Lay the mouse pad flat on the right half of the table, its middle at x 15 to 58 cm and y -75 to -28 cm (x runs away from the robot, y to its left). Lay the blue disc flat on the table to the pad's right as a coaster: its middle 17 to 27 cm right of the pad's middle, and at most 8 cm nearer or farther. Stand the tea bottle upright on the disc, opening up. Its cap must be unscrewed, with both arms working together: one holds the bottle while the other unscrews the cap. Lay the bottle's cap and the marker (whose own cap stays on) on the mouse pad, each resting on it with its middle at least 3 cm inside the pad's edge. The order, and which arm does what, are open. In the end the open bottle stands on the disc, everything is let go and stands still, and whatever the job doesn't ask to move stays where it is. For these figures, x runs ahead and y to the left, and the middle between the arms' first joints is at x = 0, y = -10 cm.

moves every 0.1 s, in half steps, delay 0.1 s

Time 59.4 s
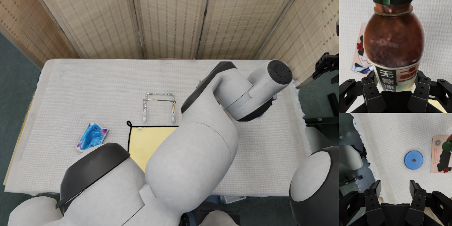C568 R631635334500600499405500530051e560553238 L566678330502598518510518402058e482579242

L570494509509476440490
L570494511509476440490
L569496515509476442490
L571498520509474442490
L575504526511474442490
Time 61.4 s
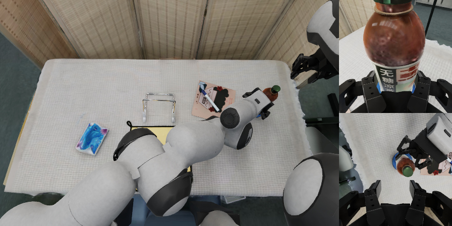C568 R612644340497600499404498529051e558553238 L608696341569557545555500416058e489616260

R460576502500504494500 L500508504510498496490
R492550494500504494500 L500506502510498496490
R510528494500504494500 L498504502510498496490
R512512501500504494500 L496500502510496496490
R514504505502504494500 L496500502510496496490
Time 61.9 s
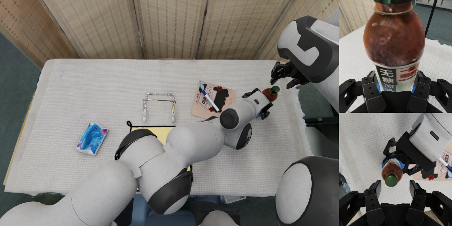C568 R605653339497600498404498529051e556553238 L609697341569557545555500416058e489618260

R514504505502504494500 L496498502510498498490
R512504503500504494500 L496500500508498498490
R512504503500504494500 L496500500508498498490
R512504503500504494500 L496500500508498498490
R512504503500504494500 L496500500508498498490
R512504503500502494500 L496500500508498498490
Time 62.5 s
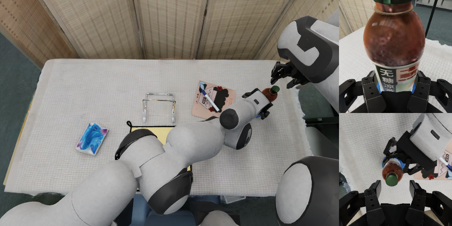C568 R606653340498600499404498529051e556553238 L609697341569556545555500416058e489618260

R512504503500502494500 L496500500508498498490
R510504500
R510504500
R510504500
R510504500
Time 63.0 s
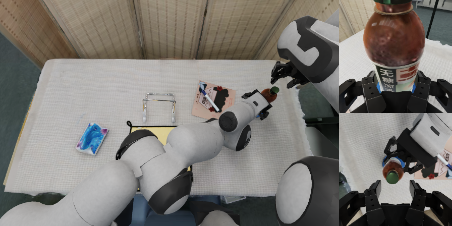C568 R606653340498600499404498529051e556553238 L608697341569554548555503417058e489619260

R510504500
R510504500
R510504500
R506504500
R502504500
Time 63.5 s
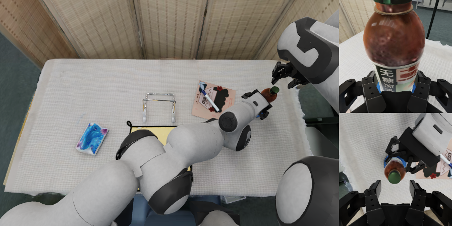C568 R607654340499600499405499530051e556553238 L608697341569554548555503417058e489619260

hold
hold
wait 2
R502518504 L500504500
R502538504 L500508500
R504550504 L500508500
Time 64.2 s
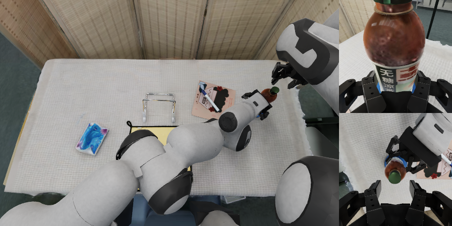C568 R607655340500600499405500530051e556553239 L608697341569554548555503417058e489619260

R504556504 L500506502
R500548504 L500506502
R498540506 L500506502
R496532506 L500506502
R494528508504500506500 L500506502
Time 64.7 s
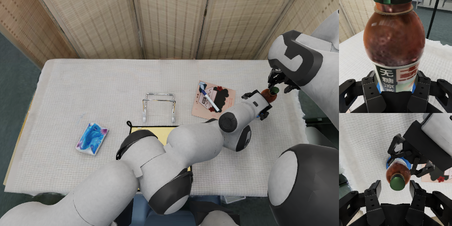C568 R608664339503600498405503530051e555555242 L608697341569554548555503417058e489619260

R494518508504500506500 L500506502
R492512508504500506500 L500506502
R492506508504500506500 L500506502
R492504508504500508500 L500506502
R492502506504498508460 L500506500
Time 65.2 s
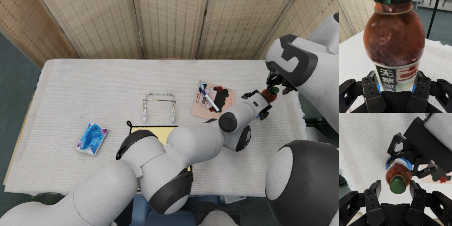C568 R608666339503600498405503531051e555555244 L608697341569554548555503417058e489620260

R492502506504498506460 L500506500
R494502506502498506460 L500506500
R494502506502498506460 L498506500
R498504504502498506469 L498506500
R498504502502498506471 L498506500
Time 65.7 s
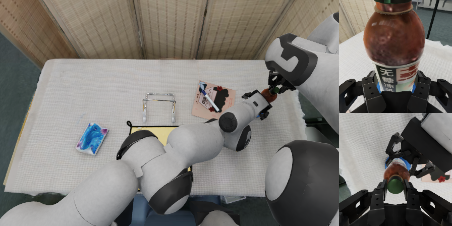C568 R608666340502600498405503531029e555555244 L608697341569553548555503417058e489620260

R498504502502498506471 L498506500
R498504502502498506471 L498506500
R498504502502498506490 L498506500
R498504502502498506490 L498506500
R498504502 L498506500
R498504502 L498506498
R498498502 L498504498
R498492502500496502490 L498504498
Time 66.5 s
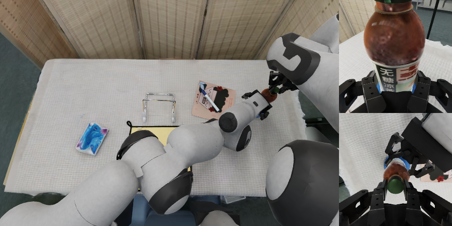C568 R608666340500600500405501530029e555555244 L608697341569553548555503417058e489620260

R496492502500482502490 L498504498
R496490502500466502490 L498506498
R494490500498438502490 L498504498
R494490498498416502490 L498506498
R492490496498390500490 L498506498
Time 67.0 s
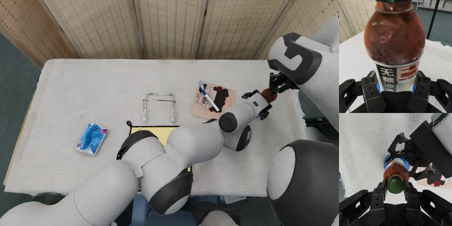C568 R608666340500600500400500506029e556555243 L608697342569553548556503417058e489620260

R492490494498372500490 L498506498
R492488492498358500490 L498504498
R492486492498354498490 L498504498
R492484492498350498490 L498504498
R493482490498350496490 L498504498
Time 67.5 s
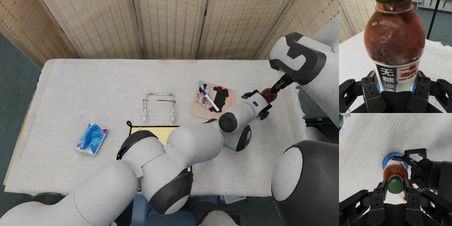C568 R608666341499600500430499428029e557555243 L608697342569553549556503417058e489620260

R493482490498348496490 L498504498
R493482490498348496490 L498504498
R493484490496348496490 L498504498
R493486490496348496490 L498504498
R493486490496350496490 L498504498
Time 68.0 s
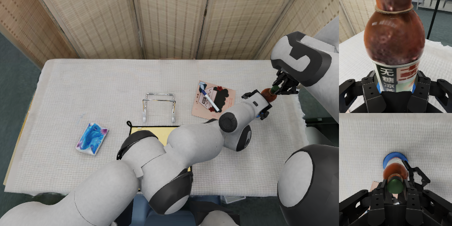C568 R608664341499600501519501402029e558555242 L608697342569553549556503417058e489620260

R493484490496350496490 L498504498
R493482490496350496490 L498504498
R493482490496348496490 L498504498
R493482490496372496490 L498504498
R493480488496394496490 L498504498
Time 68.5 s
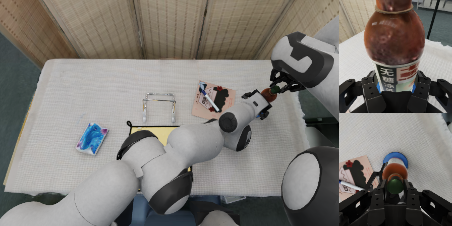C568 R608664341499600502590502457029e559554241 L608697342569553549556503417058e489620260

R493472488496434496490 L498504498
R495462488496462496490 L498504498
R495452488494482496490 L498504498
R495448488494492496490 L498504498
R495456488494496498490 L498504498
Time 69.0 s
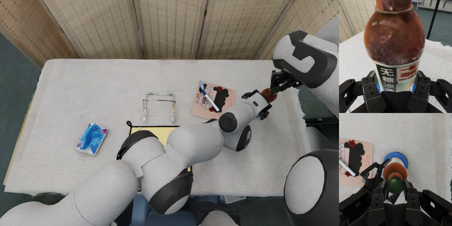C568 R607661341499600502599502484029e560554240 L608697342569553549556503417058e489620260

R496466490496498496490 L498504498
R500476490496498496490 L498504498
R502480490496498496490 L498504498
R502482490496498496490 L498504498
R502482490496498496490 L498504498
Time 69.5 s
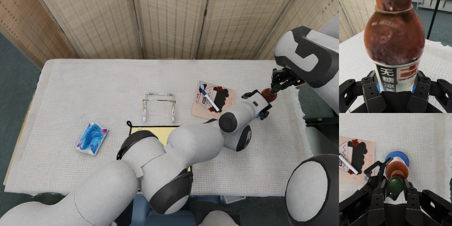C568 R606659340498600502599502485029e559553239 L608697342569553549556503417058e489620260

R502482490496498496490 L498504498
R502482490496500496490 L498504498
R502482490496500496490 L498504498
R502482490496500496490 L498504498
R502482490496500496490 L498504498
R502482490496500496490 L498504498
R502482490496500496490 L498504498
R502482492496500496490 L498504498
R502486494 L498504498
R500490498 L498504498
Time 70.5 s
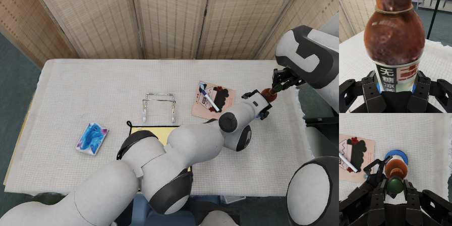C568 R607657339499600500599501486029e559553238 L608697342569553549556503417058e489620260

L498504498
L498504498
L498504498
L498504498
L498504498498500502527
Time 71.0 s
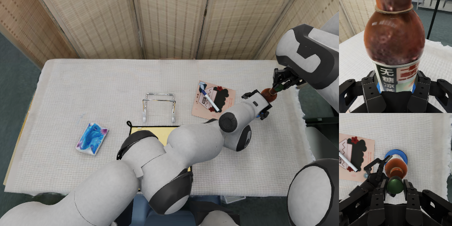C568 R607657339500600500599500486029e559553237 L608697342569553549556503417058e489620260

L498504498498500502527
L498504498498500502527
L500500498500500500521
L502494496500500498512
L504490496
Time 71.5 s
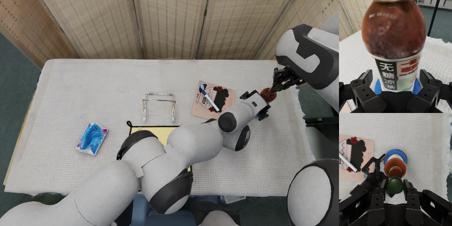C568 R607657339500600500599500485029e559553237 L607699342569555548556503417085e489621260

L506490496
L506488496
L506488496
L506488496
L506488496
L506488496
L506488498
L485480485498500500500
L465470474496500504500
L442460463492498510500
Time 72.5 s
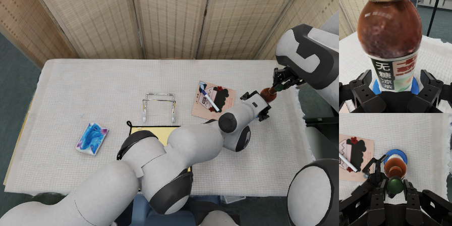C568 R607657339500600500599500485029e559553237 L608699340569555548555503417085e489617260

L424452454491500514500
L405438441487498519500
L387426432483498523500
L370414421481498529500
L358406413476498535500
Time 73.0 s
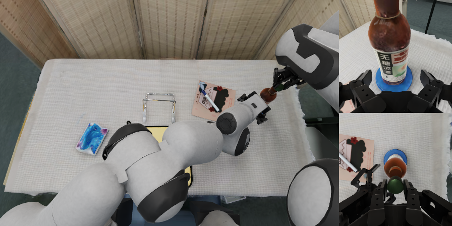C568 R607657339500600500599500485029e559553237 L598690332564563544555503416085e484598255

L344402412474498535500
L336400412474496535500
R473496513 L326406419474494531500
R447488523 L319416427475492527500
R408498542 L317426433475492523500
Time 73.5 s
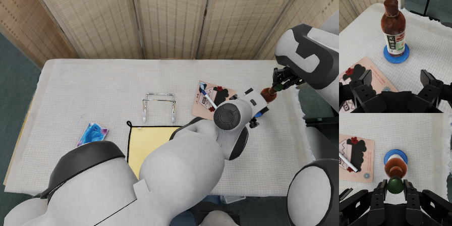C568 R605656340500600500599500485029e558553238 L575673321550579536552506415085e474570238

R379508554 L317436439475492521500
R367534558 L316442445477492519500
R367558560 L320442449479492517500
R381582558 L324444451479494515500
R391598559 L326444451479494513500
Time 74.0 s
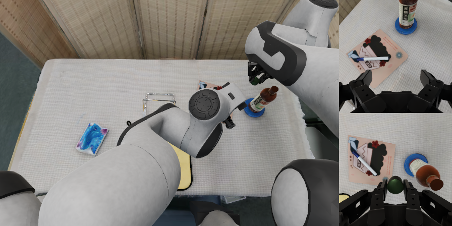C568 R580661349499600498599501486029e555555242 L544663316537588529553506415085e453554228

R413618552 L330444454479494511500
R428632546 L332442456481494511500
R456646534 L334440458482494509500
R479656525 L334440462484494509500
R493646516 L334440464484494509500
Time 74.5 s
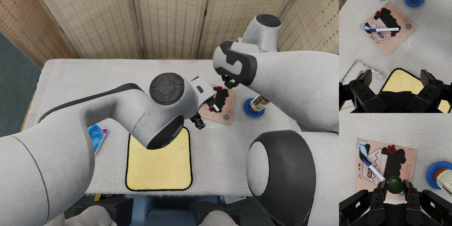C568 R567685355500600498599499486029e552562255 L515655312526594520552504415085e426548223

R499634512 L334440464485492511500
R498610510504504500490 L344442464488492509500
R497592512506504502490 L352444465490494509500
R495564514506504502490 L385454470492496508500
R497546514506504502490 L413464474494496504500
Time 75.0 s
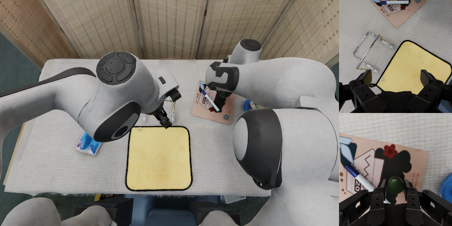C568 R567707355502600497599498487029e552571265 L487646308518598513554502416085e405549215

R497534516506504502490 L451478482
R497528514506504502490 L473490487
R497520514506504504490 L487496489
R497512512506504504490 L490498492
R497506512506504504490 L490498496
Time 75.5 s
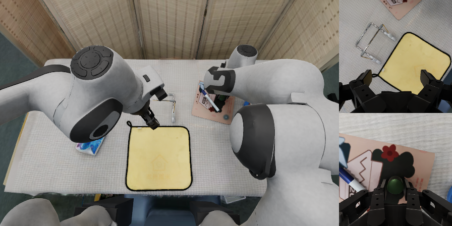C568 R567712355502600497599498487029e553574268 L482644306517598512554500416085e399550211

R497502512506504502490 L490496498
R497502512506504502519 L488496497
R497502512506504502519 L488496497
R497502512506504502519 L488496497
R497504512506504502513 L488496497
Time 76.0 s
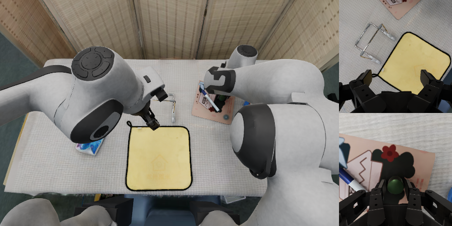C568 R567712355502600497599498487043e553574268 L482644306517598512554500416085e398550210

R497504512506504502505 L488496497
R498504508506504502500 L490496498
R498504508 L494496498
R498502506 L496496498
R498502504
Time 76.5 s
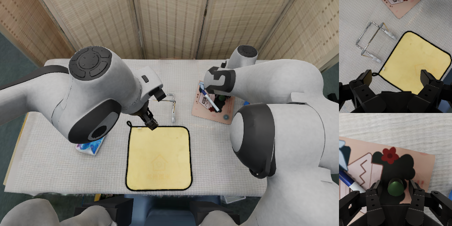C568 R567712356501600498599499486048e553574268 L480644306517598512555501416085e398550210

R498502504
R498502504
R498502504
R498476502
R498450500
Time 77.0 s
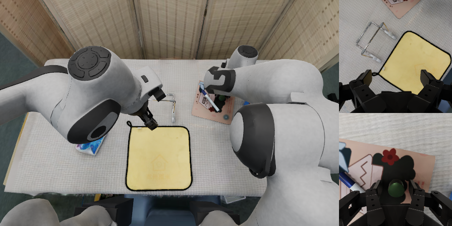C568 R567712357501600500599499485048e553573268 L480644306517598512555501416085e398550209

R498420498
R496394494
R491364486
R487346477
R483334471
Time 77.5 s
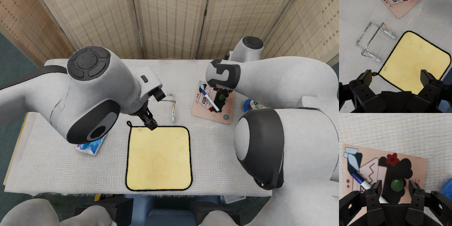C568 R566697359500600502599501485048e553568262 L480643306517598512555501416085e398550209

R480330467
R478332463494498498500
R480338463494498496500
R486368465494498494500
R491394470494500494500
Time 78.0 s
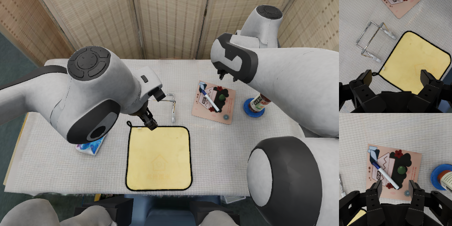C568 R562668357498600502599503485048e551558249 L480643306517598512555501416085e398550209

R497438474494500494500
R503470478494500494500
R505488482494500494500
R507496482494500494500
R507496484494500494500
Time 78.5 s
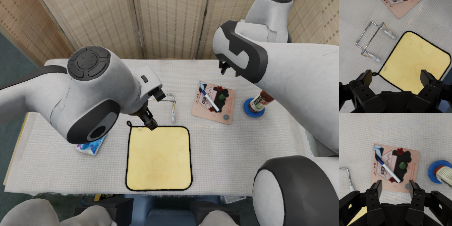C568 R561660356497600502599503484048e551555244 L480643306517598512555501416085e398550209

R507496484494500494500
R507496484494498494500
R507496484494498494500
R507496484494498494500
R507496484494498494500
R507496484494498494500
R505494488496500494500
R502494492
R500492494
R500492496
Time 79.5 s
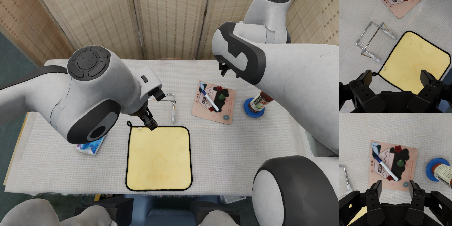C568 R561661355500600500599500485048e551555244 L480643306517598512555500416085e398550209

R502492496
R502492496
R502492496
R502492496
R502492496
R500494496
hold
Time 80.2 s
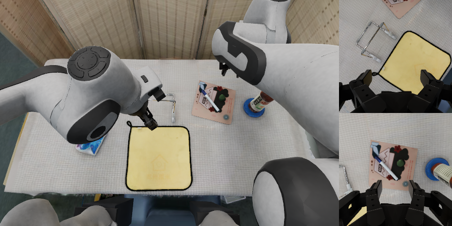C568 R562660355501600500599499485048e551555243 L480643306517598512555501416085e398550209

hold
R502504498
R502504498
R502504498
R500504498
R500504498
R500504498
R500504498
R500504498
hold
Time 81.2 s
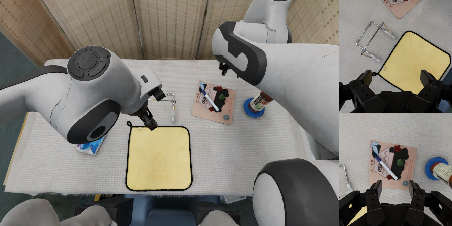C568 R562659354501600499599499485048e551554243 L480643306517598512555501416085e398550209

hold
hold
hold
hold
hold
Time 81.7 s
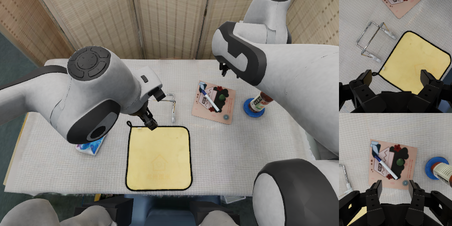C568 R562660354501600499599499485048e551554243 L480643306517598512555501416085e398550209

hold
hold
hold
hold
hold
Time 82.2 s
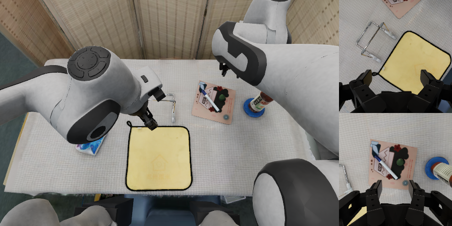C568 R562660354501600499599499485048e551554243 L480643306517598512555501416085e398550209

done
